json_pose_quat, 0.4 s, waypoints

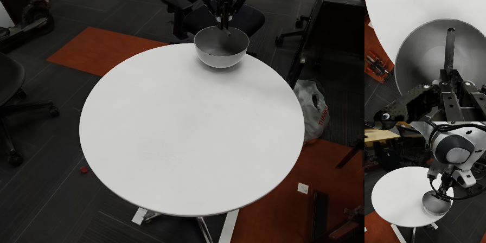R 644 -258 117, -12 20 -97, 84 53 0, 11. Camera 484 402 492, 27 -57 -78, -92 -39 -3
{"arm": {"position": [0.644, -0.258, 0.117], "rotation": [0.103, -0.479, -0.870, -0.057], "gripper": 0.011}}

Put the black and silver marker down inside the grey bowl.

{"arm": {"position": [0.642, -0.252, 0.082], "gripper": 0.000}}
